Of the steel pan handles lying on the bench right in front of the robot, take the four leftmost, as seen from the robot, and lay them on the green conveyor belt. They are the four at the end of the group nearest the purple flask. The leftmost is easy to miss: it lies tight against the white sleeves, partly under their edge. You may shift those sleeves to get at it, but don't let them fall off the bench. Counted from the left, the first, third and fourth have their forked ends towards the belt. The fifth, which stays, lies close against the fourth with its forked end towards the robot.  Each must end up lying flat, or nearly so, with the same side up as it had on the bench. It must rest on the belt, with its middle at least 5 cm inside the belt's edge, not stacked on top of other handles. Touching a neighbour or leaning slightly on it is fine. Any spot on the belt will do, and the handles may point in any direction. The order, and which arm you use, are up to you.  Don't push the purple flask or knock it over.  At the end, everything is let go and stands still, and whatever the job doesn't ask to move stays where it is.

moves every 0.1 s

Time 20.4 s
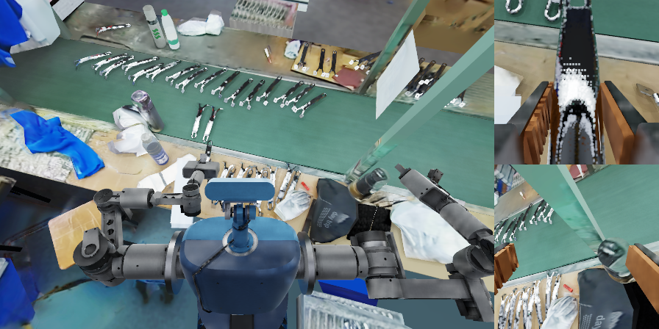C566 R616665318501562579584543466068 L452751367504571570600500494026

L515499549500508500490
L515499549500507500490
L516499549500507499490
L516500549500508499490
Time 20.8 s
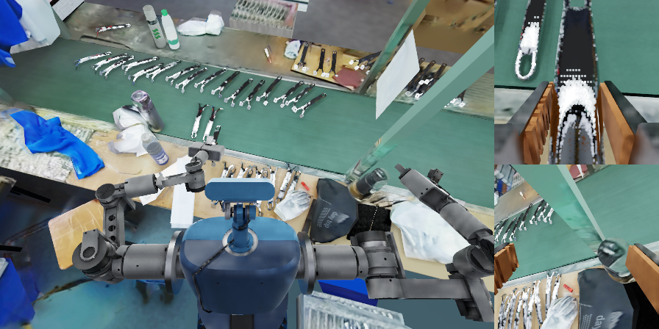C566 R616665318501562579584543466068 L459751391513571569598500481026

L516499549500508500490
L517499548500507500490
L517500546500508499490
L516500545500508499490
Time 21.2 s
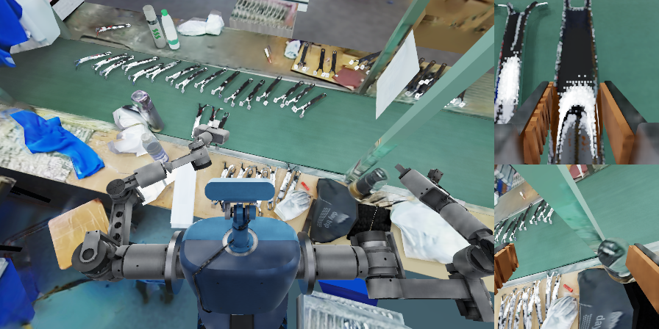C566 R616665318501562579584543466068 L465751409520571567596501470026

L512508534500505499490
L510517523
L507522513
L505524506
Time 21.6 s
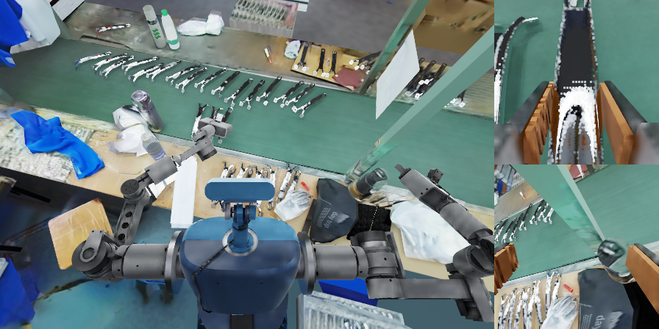C566 R616665318501562579584543466068 L469758422524570567594500467026

L503519503
L501515500
L500507500500501500518
L500502500500501500518
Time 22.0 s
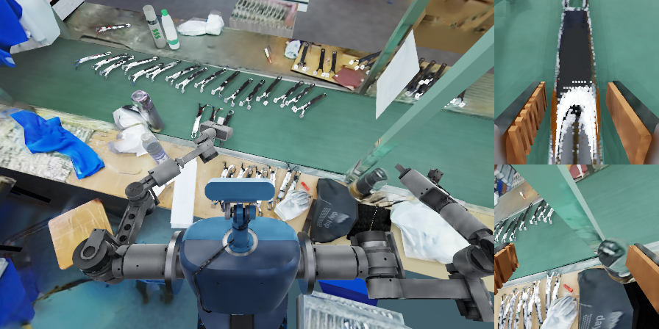C566 R616665318501562579584543466068 L470764421524571566594500466040

L500500500500500500508
hold
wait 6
L499485498
L497470496
